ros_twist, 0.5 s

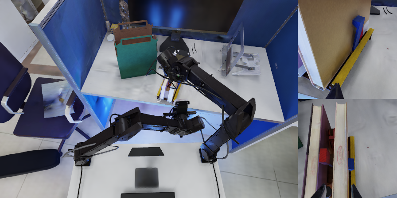R 352 -162 218, 62 -26 -75, -40 -92 -2, 29. L 267 -173 66, 97 6 -23, 6 -100 -1, 0. Camera -164 0 858, 50 -2 -86, -3 -100 1

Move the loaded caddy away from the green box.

right_twist: {linear: {x: 0.022, y: -0.020, z: 0.005}, angular: {x: 0.00, y: 0.51, z: 0.88}}
right_gripper: {position: 0.040}
left_twist: {linear: {x: 0.016, y: 0.189, z: 0.011}, angular: {x: 0.02, y: 0.30, z: -0.15}}
left_gripper: {position: 0.000}
